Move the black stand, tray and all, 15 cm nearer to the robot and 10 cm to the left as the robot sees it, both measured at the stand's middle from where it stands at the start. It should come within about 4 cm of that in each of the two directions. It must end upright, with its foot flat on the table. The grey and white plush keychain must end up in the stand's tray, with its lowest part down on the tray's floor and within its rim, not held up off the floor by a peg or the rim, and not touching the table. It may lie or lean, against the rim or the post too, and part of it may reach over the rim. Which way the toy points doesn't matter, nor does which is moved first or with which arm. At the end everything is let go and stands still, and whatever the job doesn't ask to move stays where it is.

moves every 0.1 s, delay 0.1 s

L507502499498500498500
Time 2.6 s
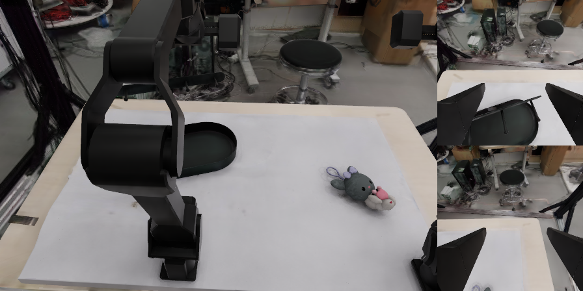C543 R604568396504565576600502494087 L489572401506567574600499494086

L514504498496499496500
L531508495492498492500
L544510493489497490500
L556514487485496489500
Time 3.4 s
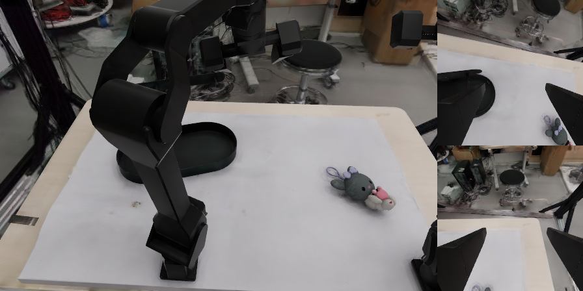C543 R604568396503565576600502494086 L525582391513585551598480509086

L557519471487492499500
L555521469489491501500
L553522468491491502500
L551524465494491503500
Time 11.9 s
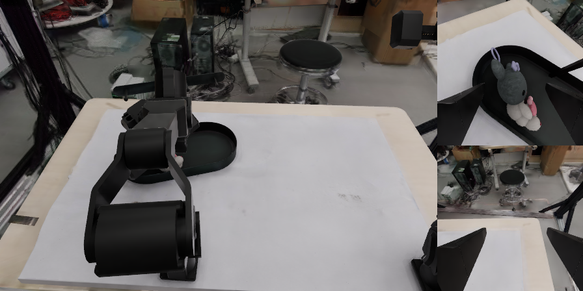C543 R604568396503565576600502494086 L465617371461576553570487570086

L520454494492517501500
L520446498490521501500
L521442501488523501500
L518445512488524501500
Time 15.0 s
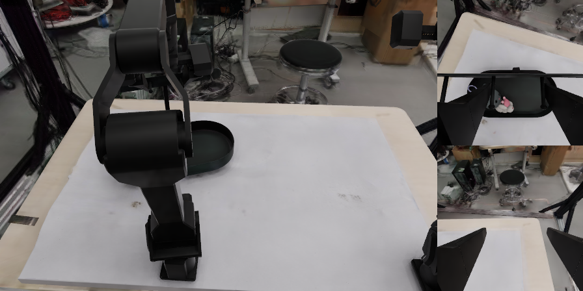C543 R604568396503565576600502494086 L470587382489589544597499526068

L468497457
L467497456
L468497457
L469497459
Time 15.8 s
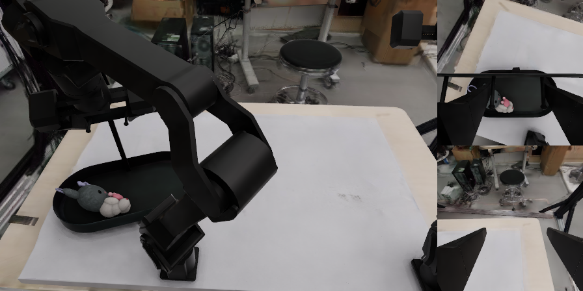C543 R604568396503565576600502494086 L450589353492589545597496525068

L499511499
L500506500
L500505500500500500518
L500503500500500499519
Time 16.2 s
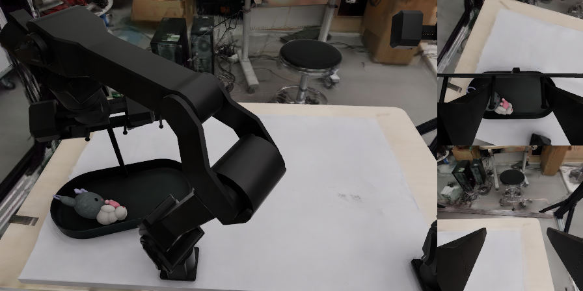C543 R604568396503565576600502494086 L450592353491588547597497524070

L501502500500500499515
hold
hold
hold
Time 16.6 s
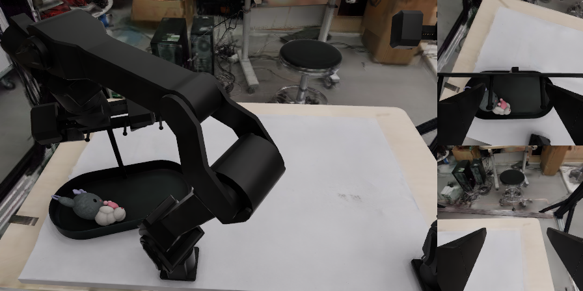C543 R604568396503565576600502494086 L450593353492588547597496525085

hold
L500491496
L501484492
L502469489
L503459486500500501500
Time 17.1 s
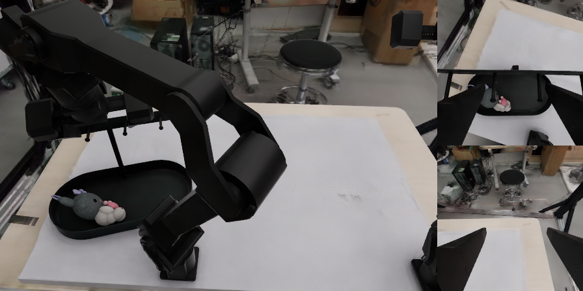C543 R604568396503565576600502494086 L450587351491588547597496525085

L503466489
L503478493501500501500
L502491497
L500496500
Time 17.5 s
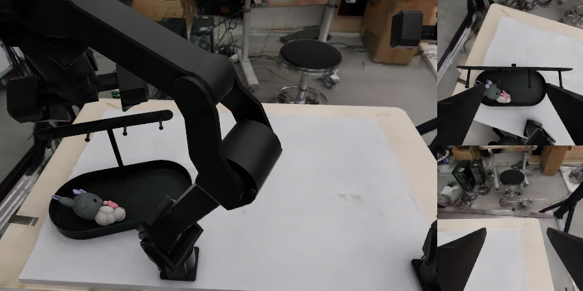C543 R604568396503565576600502494086 L451576347490587548597497526085

hold
hold
hold
hold
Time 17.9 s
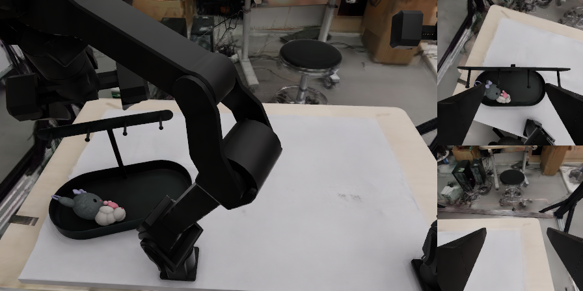C543 R604568396503565576600502494086 L451576348490587548597497525085

hold
hold
hold
hold
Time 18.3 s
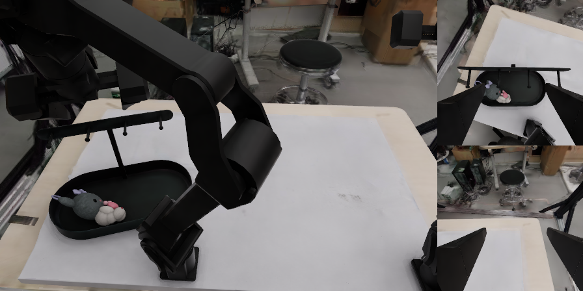C543 R604568396503565576600502494086 L451576348490587548597497525085

hold
hold
hold
hold
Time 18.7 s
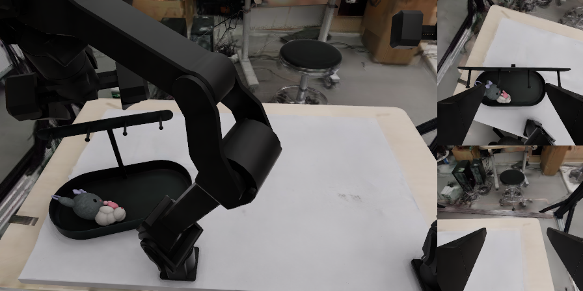C543 R604568396503565576600502494086 L451576348490587548597497525085

hold
hold
hold
hold
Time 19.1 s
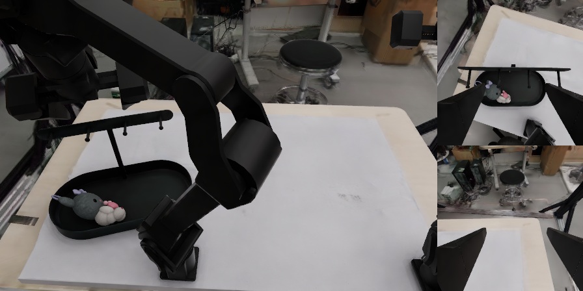C543 R604568396503565576600502494086 L451576348490587548597497525085

done
